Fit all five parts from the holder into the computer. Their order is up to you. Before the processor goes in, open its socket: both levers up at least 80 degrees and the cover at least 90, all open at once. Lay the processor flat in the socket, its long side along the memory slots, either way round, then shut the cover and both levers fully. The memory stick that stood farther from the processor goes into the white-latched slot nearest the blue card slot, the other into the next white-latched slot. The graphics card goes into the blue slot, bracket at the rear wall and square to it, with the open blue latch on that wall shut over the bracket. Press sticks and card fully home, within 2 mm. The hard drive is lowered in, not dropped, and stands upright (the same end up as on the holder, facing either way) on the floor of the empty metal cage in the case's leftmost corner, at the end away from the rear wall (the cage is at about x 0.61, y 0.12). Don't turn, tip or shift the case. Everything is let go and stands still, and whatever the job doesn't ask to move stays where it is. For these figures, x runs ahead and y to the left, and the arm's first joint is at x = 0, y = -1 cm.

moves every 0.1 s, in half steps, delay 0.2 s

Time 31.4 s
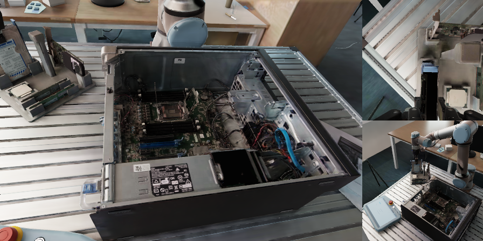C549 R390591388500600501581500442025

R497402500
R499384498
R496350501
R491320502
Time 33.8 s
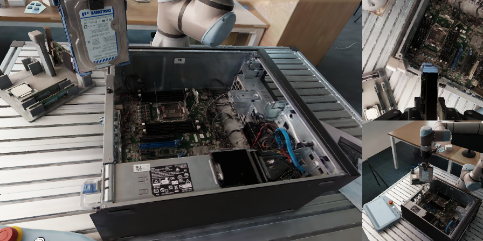C549 R468544349500600501556500417025

R704496399500526500490
R704496399498526501490
R704496399498526501490
R705496400498526501490
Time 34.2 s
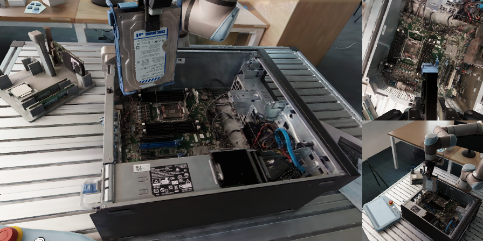C549 R496544335500600501545501411025

R707496399498526501490
R707496399500526500490
R707498399500526500490
R707498399500526500490
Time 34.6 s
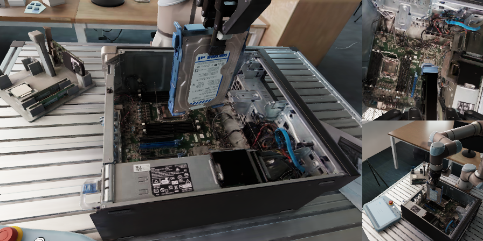C549 R520544323500600501535501406025

R704492402500524500490
R699484403499524498490
R664510420499520498490
R629538438499516498490
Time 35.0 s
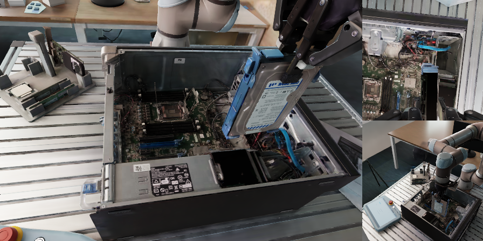C549 R541544312500600501526501404025

R583554462500510500490
R545560479498506501490
R522546489
R509532495
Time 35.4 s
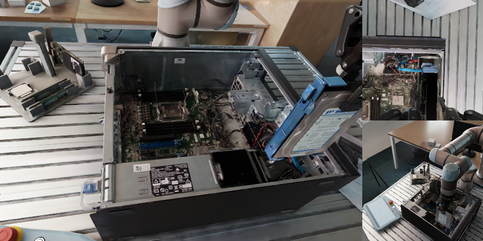C549 R561546303500600501518501402025

R503518497
R502508499
hold
hold
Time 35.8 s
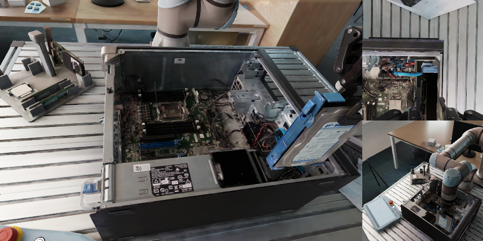C549 R563551302500600501517501402025

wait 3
R503502500
R506504500
R506504500
R503504500
hold
hold
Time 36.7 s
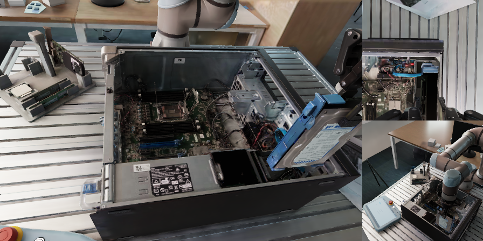C549 R563552302500600500517500402025

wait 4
R500510500
R500518500
R500536500
R500552500
R500578500
R500600500
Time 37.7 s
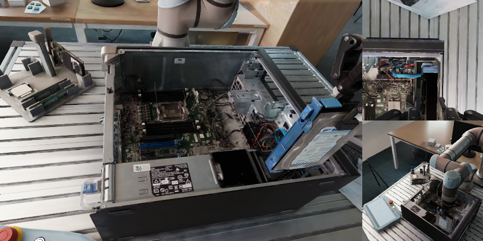C549 R563553302500600500517501402025

R500618500
R501628502
R501632502
R501636502
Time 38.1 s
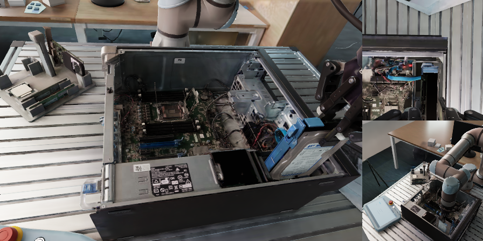C549 R563565302500600500517501402025

R501620502
R501606502
R501578502
R500558500
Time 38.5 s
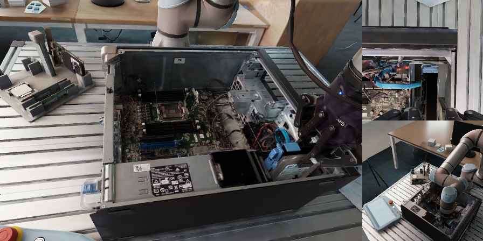C549 R563581302500600500517501402025

R500536500
R500522500
R500510500
R500504500
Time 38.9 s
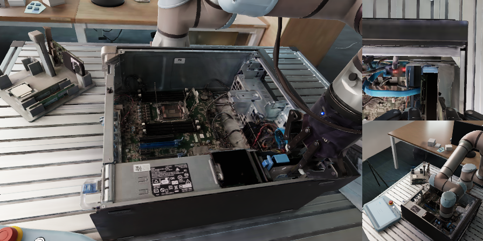C549 R563589302500600500517501402025

hold
hold
R500502500500500500514
R500502500500500500508
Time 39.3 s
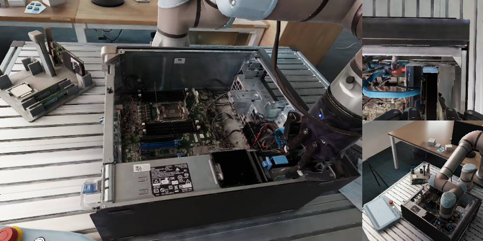C549 R563589302500600500517500402025

R500502500500500500508
R500502500500500500508
R501502502500500500505
hold
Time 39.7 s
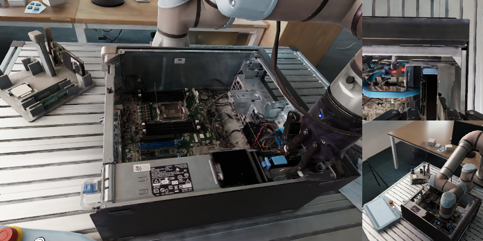C549 R563589302500600500517500402031

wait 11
R500484500
R500470500
R506426498
R512386492
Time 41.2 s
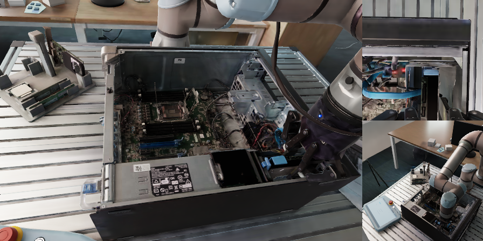C549 R563590302499600501517501402033

R481382506500488500523
R448388522500478500523
R397426543500460500523
R356460560500444500523
